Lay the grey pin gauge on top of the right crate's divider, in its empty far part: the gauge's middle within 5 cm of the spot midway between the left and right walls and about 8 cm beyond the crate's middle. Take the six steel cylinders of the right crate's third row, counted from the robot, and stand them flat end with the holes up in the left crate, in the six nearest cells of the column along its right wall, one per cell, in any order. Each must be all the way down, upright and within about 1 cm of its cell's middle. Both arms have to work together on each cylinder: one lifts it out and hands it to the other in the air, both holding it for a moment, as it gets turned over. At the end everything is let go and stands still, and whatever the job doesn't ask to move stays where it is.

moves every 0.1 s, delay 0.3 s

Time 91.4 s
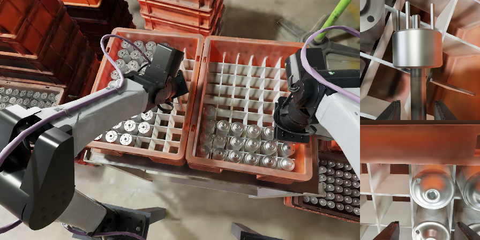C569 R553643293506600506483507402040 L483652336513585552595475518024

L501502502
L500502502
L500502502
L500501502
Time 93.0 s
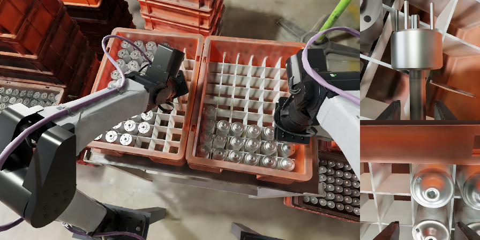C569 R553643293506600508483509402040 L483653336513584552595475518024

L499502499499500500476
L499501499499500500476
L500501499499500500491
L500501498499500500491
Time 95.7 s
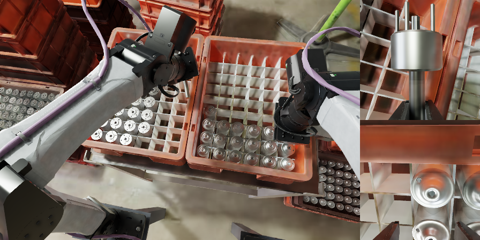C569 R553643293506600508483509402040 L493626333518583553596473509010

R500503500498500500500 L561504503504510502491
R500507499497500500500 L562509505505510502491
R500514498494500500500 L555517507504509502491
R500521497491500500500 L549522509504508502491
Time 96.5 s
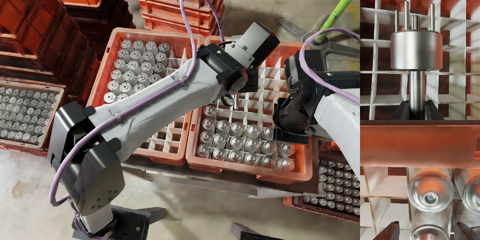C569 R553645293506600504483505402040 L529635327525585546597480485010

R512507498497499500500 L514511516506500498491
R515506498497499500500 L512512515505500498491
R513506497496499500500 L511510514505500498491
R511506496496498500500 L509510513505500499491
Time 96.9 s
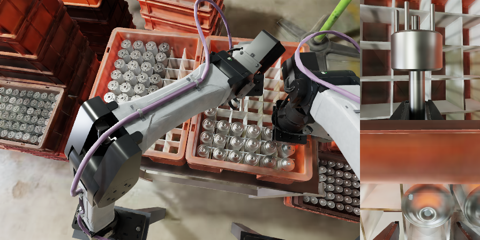C569 R554648292506600501482502402040 L533641328526585546597480483010

R507506496496498500500 L508510510504501499491
R504506497496497500500 L506510509504501500491
R503506497496498500500 L505509509503500500491
R502506497497498500500 L506507509503501500491
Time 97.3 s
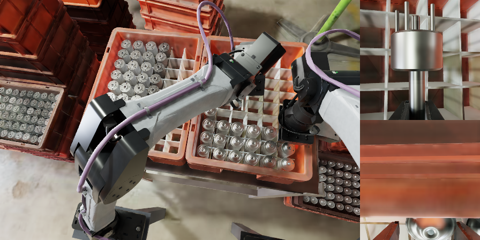C569 R557648292506600501481502402040 L534643330527584547596479483010

R502506497497498500500 L506506509503501500491
R502506497497498500500 L506505509503501500491
R502506497497498500500 L506504509504501500491
R502506497497498500500 L506504509504500500491
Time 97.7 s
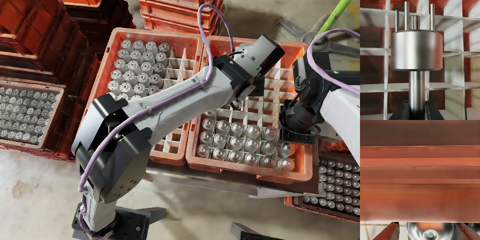C569 R558648292506600501481502402040 L534644330527584547596479483010

R502506497497499500500 L506504509504500500491
R502505498497499500500 L506504509503500500491
R502505498497499500500 L505504509503500500491
R502504498 L506504509503500500491
R501504499 L506503508503501499491
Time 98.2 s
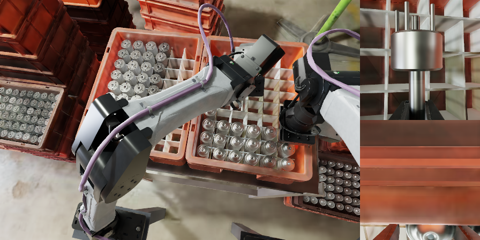C569 R558648292506600500482501402040 L534644330526584547596479483010

R501503499 L506503508503501499491
R501503499 L506503508503501499491
R501503499 L506503508503501499491
R501503499 L506503508503501499491
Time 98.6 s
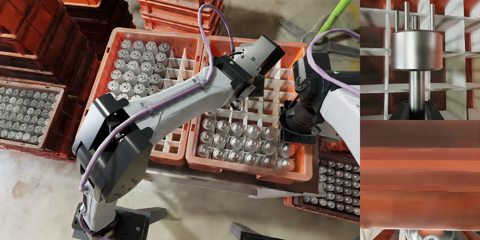C569 R558648292506600500483501401040 L534644330526584547596479483010

R501503499 L505503507
R501503499 L503502506
R501503499 L502500504
R500502499 L501498504
L501498503
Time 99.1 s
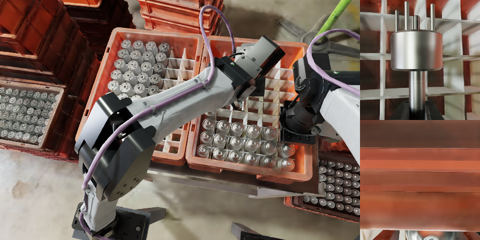C569 R558649292506600500483501401040 L535645331527583548596479482010

L501498503
L500498503
L500498503
L500498503
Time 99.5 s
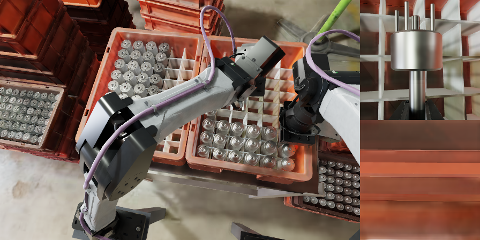C569 R559649292507600498483499401040 L536646331528583548596479481010

L500498503
L500499503
L500498503
L500498503
L500499503
L500499503
L500499502
L500502502501499501491
L500505502
R500500499500500500479 L499511502499499502491
R500499500500500500479 L499515502498499503491
R500500501501500500485 L498513501498499503491
R500499501501500500485 L498511502
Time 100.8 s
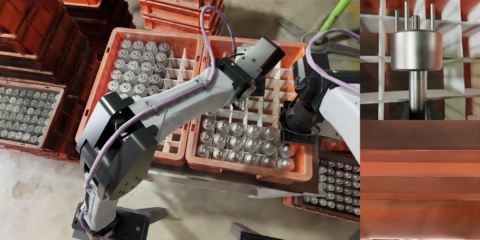C569 R558649292506600498483499401037 L536646332527583549596479481010

R500499501501500500485 L499506502499499502491
L499505503
R499497503502500500490 L499506503
R499495505504500500490 L499505503
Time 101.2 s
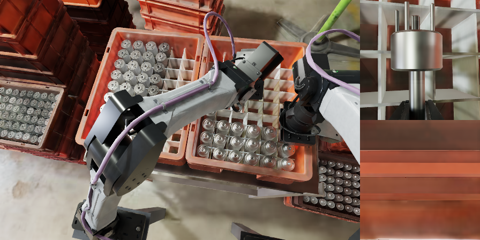C569 R558649291506600497483498401034 L535651331525585547597482482010

R499493507505500500490 L498506502499500502491
R499493508505501501490 L498506502
R499493508505501501490 L497507501
R500493508505501501490 L497508501498499502491
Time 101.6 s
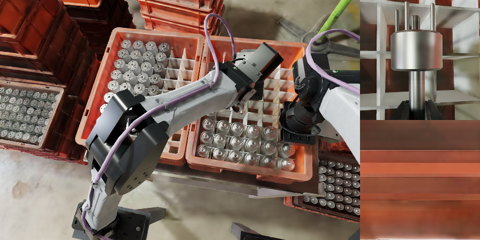C569 R558649291506600497483498401034 L535652332525585547597482482010

R499493508505500500490 L497508500498499502491
R499493508505500501490 L497508500498499502491
R499493508505500501490 L496508500498499502491
R499493507505501500490 L496508500498499502491
R499493508505500501490 L496508499498499502491
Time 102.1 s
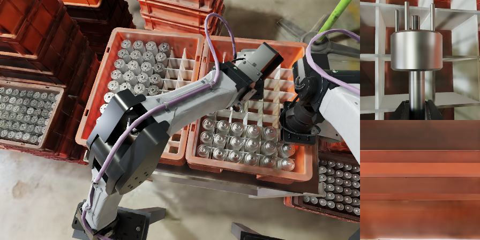C569 R558649291506600497483498401034 L536652332525585547597482482010

R499493508505500501490 L496508499498499502491
R499493508505501501490 L496508499498499502491
R499493508505500500490 L496508499498499503491
R499493508505500500490 L496508499497499502491
R499493508505500501490 L496508499497499502491
R499493507505501501490 L496508499497499502491
R499493507505501500490 L496508499497499502491
R499493508505500501490 L496508499497499502491
R499490508507500501490 L496507498497499502521
R499488509508501501490 L496507499498499502521
R499488509508500501490 L495504497497499502517
R499488509507500501490 L494502495497500503500
R498488509507500501490 L493492491497500503500
R498488509508500501490 L491482487497500503500
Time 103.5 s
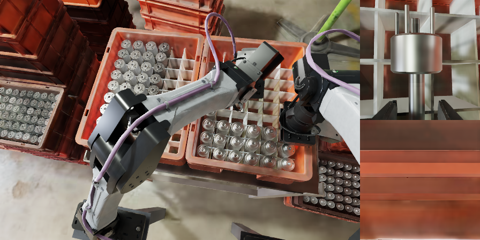C569 R558649291506600497483498401034 L536652333525584548597482482029

R499488509508500501490 L488470482497500502500
R499488509507500501490 L487457479
R498488509507500501490 L486446477498499498500
R498488509508500501490 L485444476498498497500
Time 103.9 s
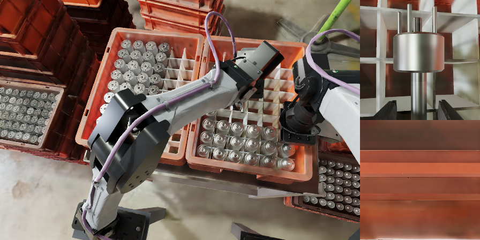C569 R558649291506600497483498401034 L535652332524585547597483482030

R498488509508500501490 L485456477497497495540
R499488509507500501490 L485470477495496493540
R499488509507500501490 L484483477494496490539
R498488509507500501490 L483492477492495488519
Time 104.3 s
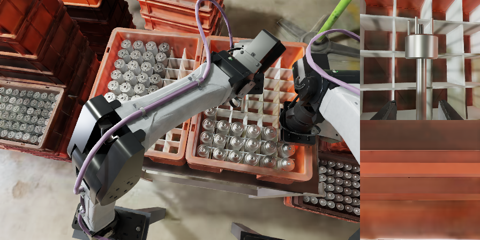C569 R558649291506600497483498401034 L532637329526583549597480483048

R498488509508500501490 L484492479492495483510
R499488509507500501490 L485487483494494479500
R499488509508500501490 L484482483494493475500
R498488509507500501490 L485478482495493472500
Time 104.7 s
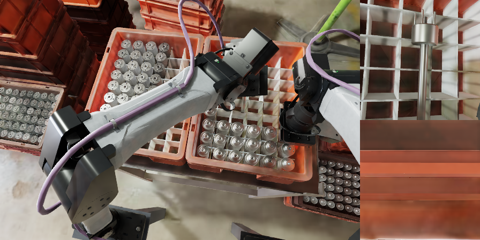C569 R558649291506600497483498401034 L528634325530583547595473488087

R498488509507500501490 L486477482495494470500
R499488509507500501490 L487478482495495469500
R499474506506500500490 L488478482495496468500
R500459503505500499490 L489478481496498468500
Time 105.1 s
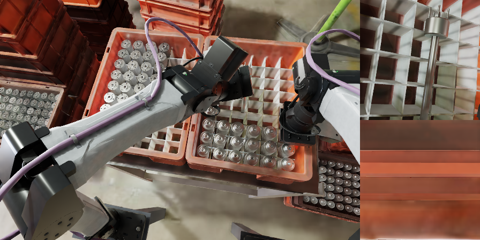C569 R558649291506600497483498401034 L520632322541578547589454497087

R500436503505500500490 L489478480496499469500
R501419503506501500490 L489476481497501469500
R500410502508501500490 L490476481498502470500
R498407502509500500490 L489476480498503470500
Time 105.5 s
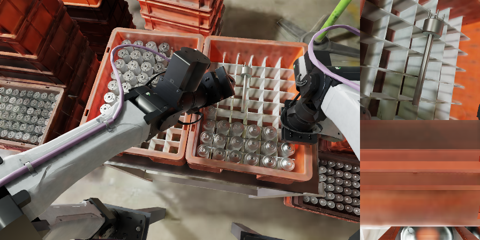C569 R558646292506600496483497401034 L513629318557567548574433506087

R491421504515500504490 L489477479499505472500
R485436502519499509490 L488476478499506472500
R472460502527497516490 L488476478500508474500
R462469509537494522490 L488476477501509475500
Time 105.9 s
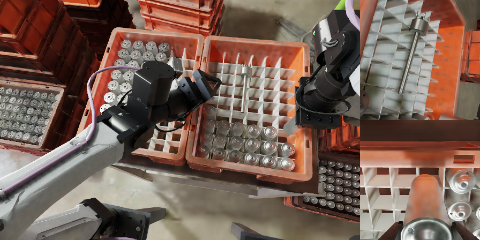C569 R559622295506600500483501401034 L506625315570551550554416510087

R454471522551488527490 L489476476501510476500
R449468536562483530490 L489477475502511477500
R446461550571477530490 L489478475502512479500
R444451560578472529490 L490479475503513481500
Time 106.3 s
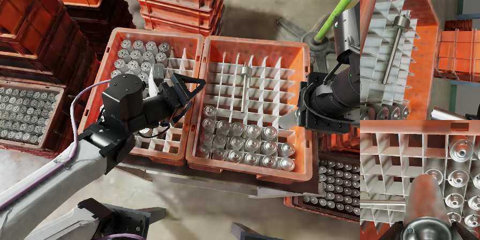C569 R552615291494598516483515403034 L499621312580534550534406510087

R442439564583466525490 L492480475503514483500
R439429564590460524490 L494481475504514485500
R438423557596454520490 L495484476504513488500
R436417549603447517490 L496486478503513490500
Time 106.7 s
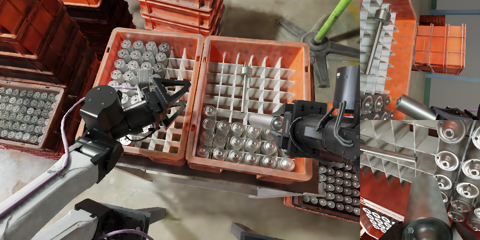C569 R540621291468582547486545412034 L493617309586518547517402508087

R439415540604443513490 L498490480502512492500
R441415532606440510490 L499493482501511494500
R447420521601442506490 L503499483500510496500
R452423510597443504490 L505501484499509497500
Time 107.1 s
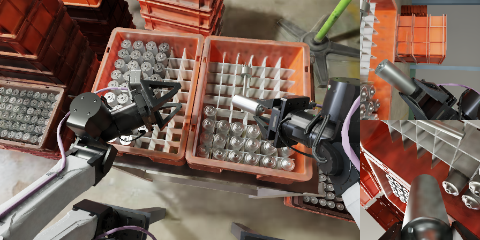C569 R533622302452561563489567427034 L490613307591506542506400503087

R453429493588442504490 L513503482498510498500
R455435477580441505490 L521504480498511498500
R455443460571439506490 L526503478498512499500
R456453445561437507490 L528501479498512499500
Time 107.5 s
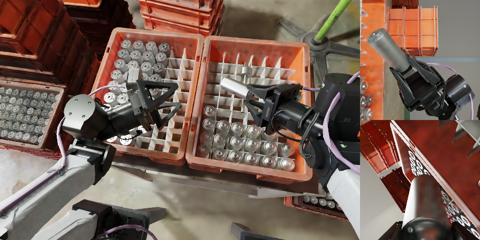C569 R528620310439541568492582443034 L490610305593501538502400500087

R459459438553440506490 L519495485498509500500
R464464435546444505490 L512489490499507499500
R474462445540456503490 L506490495499504500500
R486458462536471501490 L503495493498504500500
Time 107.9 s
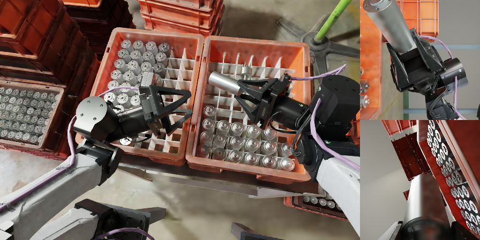C569 R522618311422520559495592461034 L497611300596501527501400501087

R492459476534482499490 L502499493497503500500
R495466482529487498490 L502499493498503500500
R497471485524490498490 L502498493498503500500
R497473487523492498490 L501498493498503500500
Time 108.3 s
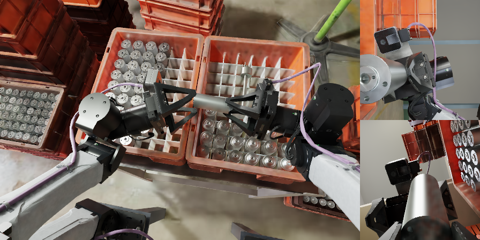C569 R515616300405505532497597475034 L499609300597501526501400500087

R498473489522492498490 L501498493498503500500
R498474489522493498490 L502498493498503500500
R498474489521493498490 L502498492498503500500
R498473489521493499490 L502498493498503500500
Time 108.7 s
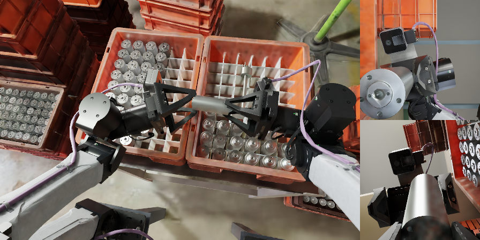C569 R514615299404504529498598479034 L499609300597501526501400500087

R498473490521493499490 L501498493498503500500
R498473490521493499490 L501497493498503500500
R498476489520493498490 L502497493499503500500
R498477489519493498490 L502497493499503500500
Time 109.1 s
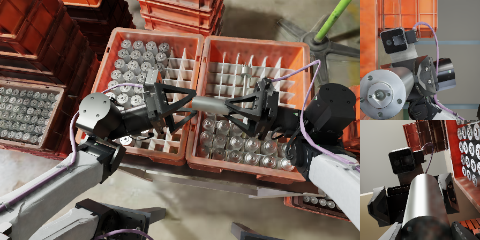C569 R514615299404504529498598480034 L499609300597501526501400501087

R498477489519494498490 L502497493499503500500
R498476490520494498490 L502497493
R498475490521494498490 L502497493499503500500
R498474490521494498490 L501497493
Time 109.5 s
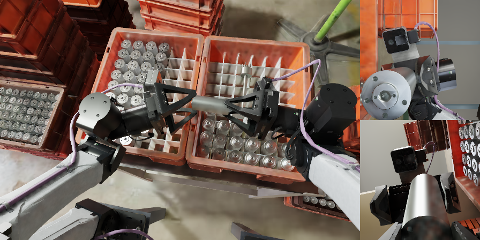C569 R514614298404504528498598480034 L499609300597501526501400501087

R498474490521494498490 L501496493
R498474490521494498490 L502497493499503500500
R498474490521494498490 L502496493499503500500
R498474490520494498490 L502496493
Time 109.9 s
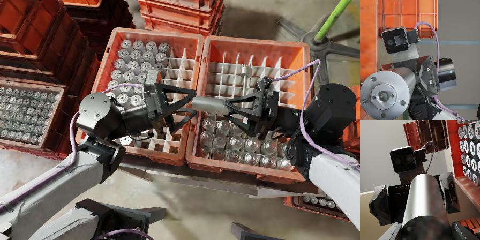C569 R514615298404504528498598480034 L499610300597501526501400501087

R500500500500500500490 L500500500500500500500
hold
R500497500
R499491499507499500490 L501496497
R499488498510498499490 L501493496503502499500
R499487497511497499490 L501491494503502499500
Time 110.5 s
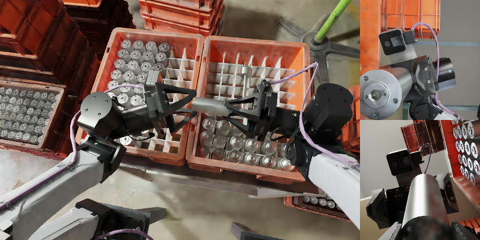C569 R514617299405505529497596473034 L499611300597503526502400504087

R499486496512497499490 L502489490503504498500
R499485497513497499490 L502486489504504498500
R499483497514497499490 L502485489505504497500
R499483497514497499490 L501485491505503497500
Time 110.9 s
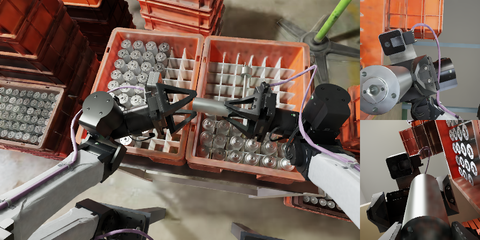C569 R515619299405507530497595469034 L499612301596504526503400506087

R499483497514497499490 L501485492505503497500
R499483497514496499490 L501485492505503497500
R499483497514496499490 L501485492505503497500
R499483497515497499490 L501485492506503497500
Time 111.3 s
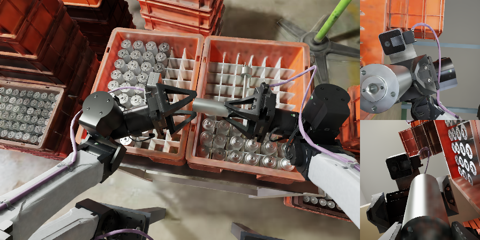C569 R515619299405507531497595468034 L499612300596505526503400507087

R499482497515497499490 L501485492506503497500
R499482497515497499490 L501484492507503497500
R499482497515497499490 L501484492507503497500
R499482497515497499490 L501484492507503497500
R499482497515496499490 L501484492507503497500
R499482497515497499490 L501484492507503497500
R499483497514497500490 L501486492506503497500
R499484498512497500490 L501487493506503498500
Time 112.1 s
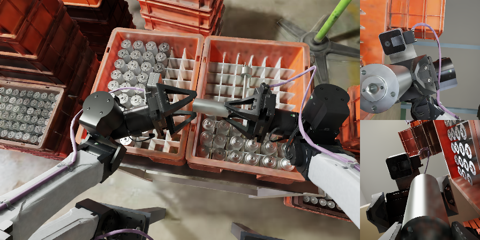C569 R515619299405507530497595468034 L499612300596505526503400508087

R499487498510497500490 L502490494504503498500
R499489497509497500490 L501496497
R498489496509497500490 L501502500
R498489495509496500490 L501509502495500502500
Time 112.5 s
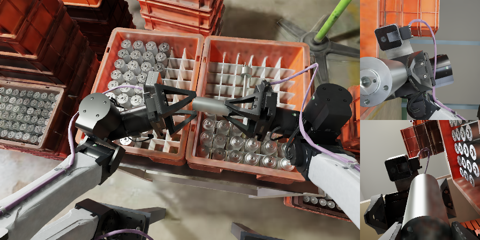C569 R515618299405506531497596473034 L499609299597501524501400503087

R498489495509496500490 L501512502494500502500
R499488496509496500490 L501513502493500503500
R499487496510496500490 L501513502493500503500
R498487496510496500490 L501515503492500503500
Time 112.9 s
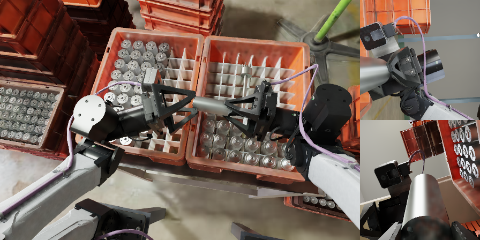C569 R515618299405506531497596472034 L499605298597497523498400496087

R498487496511496500490 L501515503492500503500
R498486496511496500490 L501515503492500503500
R498479494516495499490 L501515503492500503500
R497466489526492499490 L501515503492500503500
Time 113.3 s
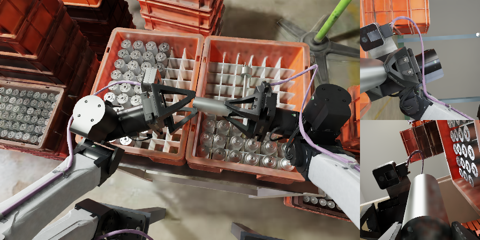C569 R515618299405506531497596471034 L499605298597497523498400495087

R497460486531490498490 L501515503492500503500
R497462486530490498490 L501515503492500503500
R497467486525491498490 L501514503492500503500
R497471487522491499490 L500511503494499502500
R498473489520492499490 L500506502497499501500
R498475491519494499490 L500503502
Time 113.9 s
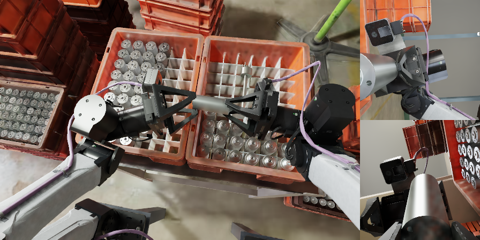C569 R515615299405504530498598479034 L499606297598498522499400498087

R499478492516495498490 L500503502
R499480493515496498490 L500502502
R499481494515496499490 L500502501
R499479495515497499490 L500502501
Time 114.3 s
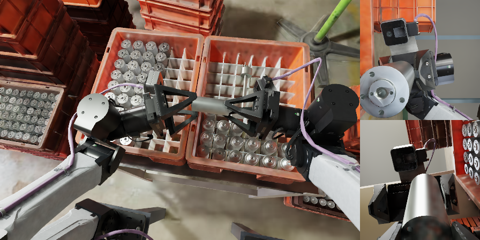C569 R514613297404502526498599485034 L499608298598500522500400501087

R499479495516497499490 L500502501
R499482494514497499490 L499502501
R499482494514497499490 L499502501
R499483494513497499490 L500502501
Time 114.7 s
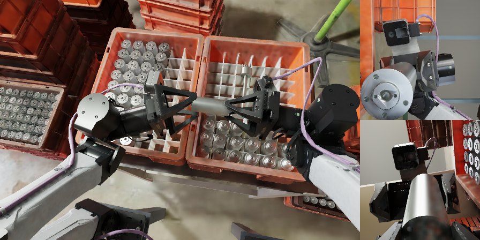C569 R514613297403502526498599486034 L499608298598500522500400501087

R499484494513497499490
R499484494513497499490 L500502501
R499484494513497499490
R499485494513497499490
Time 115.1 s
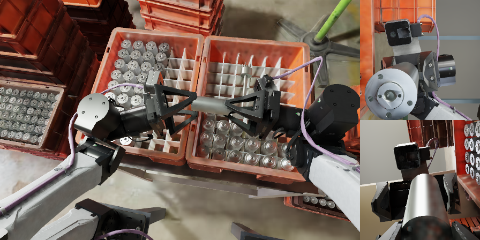C569 R514612297403502526498599487034 L499608298598500522500400501087

R499485494512497498490
R499485495512497498490
R499485495512497499490
R500482495514497499490
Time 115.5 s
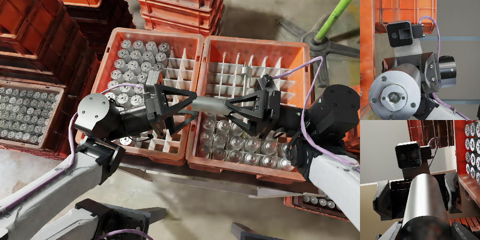C569 R514612297403502526498599487034 L499608298597500523500400501087

R500480496515497499490
R499482495514497499490
R499483495513497499490
R499484495513497499490
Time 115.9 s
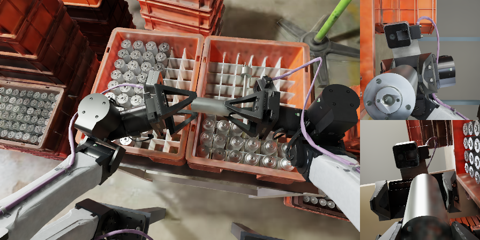C569 R514613297403502526498599486034 L499608298597501523500400501087

R499484495513497499490
R499484495513497499490
R500485495512497499490
R500485495512497498490
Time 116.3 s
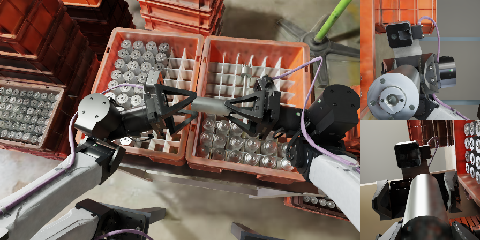C569 R514612297403502526498599487034 L499608298597501523500400501087

R500485495512497498490
R500485496512498499490
R500481496514498499490
R500480497515498499490
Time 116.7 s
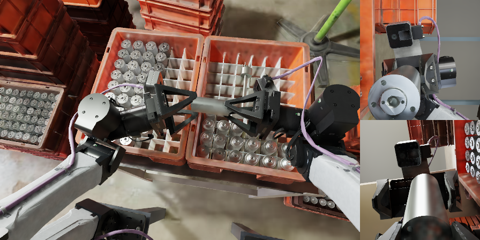C569 R514612297403502525498599486034 L499608298597501523500400501087

R500482496514498499490
R500483496513498499490
R500484496513498499490
R500484496513498498490
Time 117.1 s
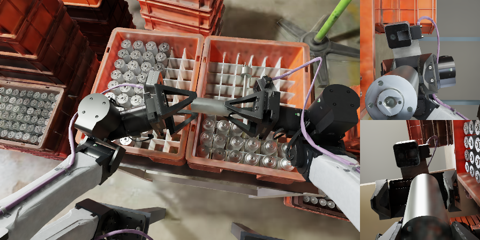C569 R514612297403502525498599486034 L499608298597501523500400501087

R500485496513498498490
R500485496513498498490
R500482496514498499490
R500481496514498499490
